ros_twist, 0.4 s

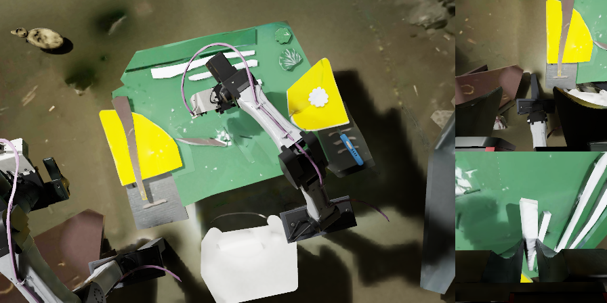R 432 -143 67, 11 19 -98, 98 14 13, 19. L 272 358 318, 48 0 -88, 1 -100 0, 86. Camera 163 -63 1210, 9 -2 -100, -25 -97 -1

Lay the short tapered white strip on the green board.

right_twist: {linear: {x: 0.123, y: 0.000, z: -0.059}, angular: {x: 0.05, y: -0.02, z: -0.17}}
right_gripper: {position: 0.014}
left_twist: {linear: {x: 0.000, y: 0.000, z: 0.000}, angular: {x: 0.00, y: 0.00, z: 0.00}}
left_gripper: {position: 0.087}
